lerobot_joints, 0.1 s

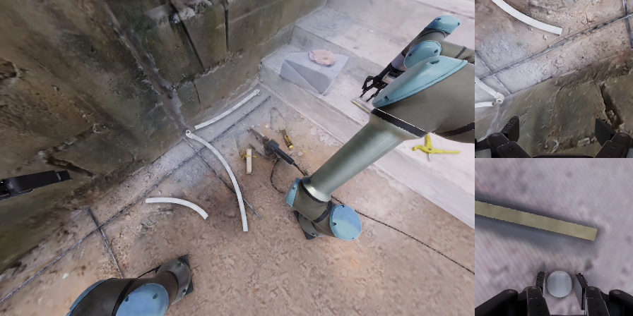R joints 32 -58 68 -101 -90 2, 483 -891 200, 0 0 -100, 87 50 0, 37. L joints 71 -127 111 -103 -82 -15, 373 403 441, 50 -1 -87, 2 100 0, 87. Camera 150 0 753, 37 -13 -92, -34 -94 0
{"right_j1.pos": 31.5, "right_j2.pos": -57.6, "right_j3.pos": 68.5, "right_j4.pos": -101.4, "right_j5.pos": -90.4, "right_j6.pos": 2.1, "right_grip.pos": 42, "left_j1.pos": 71.3, "left_j2.pos": -127.1, "left_j3.pos": 111.0, "left_j4.pos": -103.3, "left_j5.pos": -82.1, "left_j6.pos": -14.7, "left_grip.pos": 100}

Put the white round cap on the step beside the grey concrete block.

{"right_j1.pos": 31.5, "right_j2.pos": -57.9, "right_j3.pos": 67.1, "right_j4.pos": -99.8, "right_j5.pos": -90.4, "right_j6.pos": 2.1, "right_grip.pos": 90, "left_j1.pos": 71.3, "left_j2.pos": -127.1, "left_j3.pos": 111.0, "left_j4.pos": -103.3, "left_j5.pos": -82.1, "left_j6.pos": -14.7, "left_grip.pos": 100}
